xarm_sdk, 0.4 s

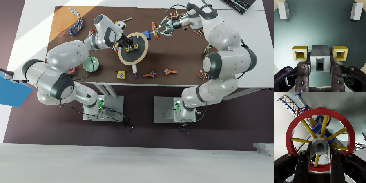R 490 -123 239, -10 88 -46, -67 -40 -63, 32. L 385 83 180, 5 -49 -87, 8 -87 49, 33. Camera -219 11 1142, 25 1 -97, 3 -100 0
right.set_servo_cartesian([490.5, -122.9, 239.3, -126.1, 39.3, -18.6])
right.set_gripper_position(310)
left.set_servo_cartesian([385.4, 82.6, 179.9, 150.7, -0.4, 5.4])
left.set_gripper_position(318)

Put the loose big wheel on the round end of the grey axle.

right.set_servo_cartesian([490.1, -118.3, 235.1, -129.9, 43.4, -24.9])
right.set_gripper_position(0)
left.set_servo_cartesian([385.4, 82.6, 180.1, 150.7, -0.3, 5.4])
left.set_gripper_position(0)
